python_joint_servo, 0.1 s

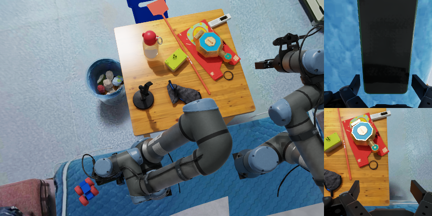R joints -73 -54 -112 -76 82 15, 374 -310 418, 47 1 -88, -1 -100 -1, 88. L joints 8 -55 -162 -57 90 2, 109 417 11, 1 -7 -100, 99 10 0, 88. Camera -18 221 1357, 30 -6 -95, -21 -98 0
right.servo_j([-1.268, -0.947, -1.957, -1.334, 1.439, 0.264])
right.gripper.move(0.088)
left.servo_j([0.139, -0.962, -2.821, -0.999, 1.577, 0.028])
left.gripper.move(0.088)

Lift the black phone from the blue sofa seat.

left.servo_j([0.139, -0.976, -2.827, -0.981, 1.577, 0.029])
